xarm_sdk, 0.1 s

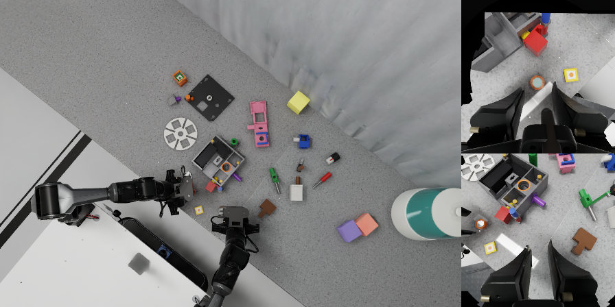R 321 -167 85, 47 33 -82, 59 -81 1, 24. L 275 13 41, 31 -31 -90, -71 -70 -1, 44. Camera 274 -165 1503, 13 9 -99, 61 -79 1
right.set_servo_cartesian([321.2, -166.6, 84.9, 179.4, -35.1, 36.3])
right.set_gripper_position(204)
left.set_servo_cartesian([274.9, 12.8, 40.7, -179.5, -25.9, -45.6])
left.set_gripper_position(377)

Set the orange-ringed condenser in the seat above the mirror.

right.set_servo_cartesian([321.2, -166.8, 85.1, 179.5, -35.1, 36.4])
right.set_gripper_position(200)
left.set_servo_cartesian([279.3, 7.0, 39.4, -180.0, -29.8, -45.0])
left.set_gripper_position(380)
